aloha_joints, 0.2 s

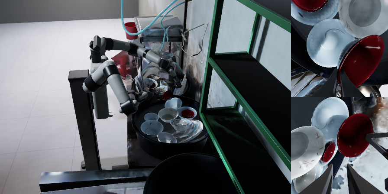R joints -43 46 -92 -131 -63 60 -25, 402 0 277, 81 29 -51, 37 41 83, 21. L joints -66 24 -64 -85 5 61 -64, 511 71 285, 3 -9 -100, -97 -25 0, 4. Camera 99 -1529 1352, 11 82 -56, 99 -13 0
[-1.155, 0.418, -1.115, -1.489, 0.090, 1.070, -1.122, 0.05, -0.743, 0.811, -1.598, -2.279, -1.095, 1.047, -0.432, 0.23]

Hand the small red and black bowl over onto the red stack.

[-1.160, 0.391, -1.110, -1.466, 0.091, 1.093, -1.129, 0.00, -0.743, 0.789, -1.607, -2.267, -1.093, 1.065, -0.423, 0.25]
